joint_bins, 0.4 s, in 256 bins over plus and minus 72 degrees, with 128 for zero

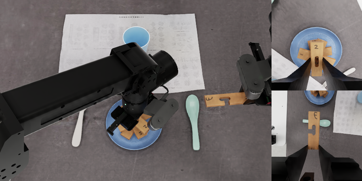R joints 1 88 81 -83 -12 -94, 259 -264 158, -3 20 -98, 100 9 -1, 27. L joints -53 122 100 -69 -1 80, 254 -16 52, 0 1 -100, -75 66 1, 27. Camera -7 -15 712, 45 -1 -89, -1 -100 1

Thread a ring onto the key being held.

128 128 128 128 128 128 0 128 126 137 119 128 128 0
